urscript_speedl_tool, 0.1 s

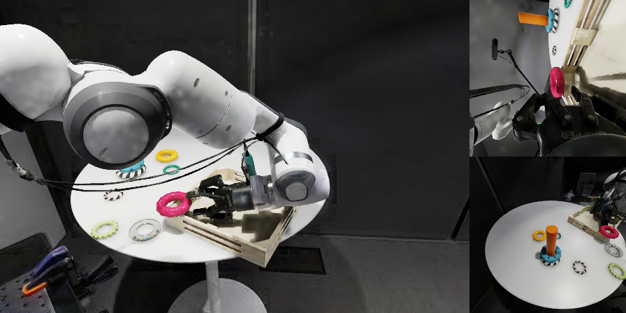R -115 456 582, -97 22 7, 22 98 -2, 55. Camera 528, 0 48 88, 100 1 0

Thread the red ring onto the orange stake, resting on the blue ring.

speedl(in_tool([-0.001, 0.001, 0.026, 0.00, 0.00, 0.00]), a=5)
rq_move(97)
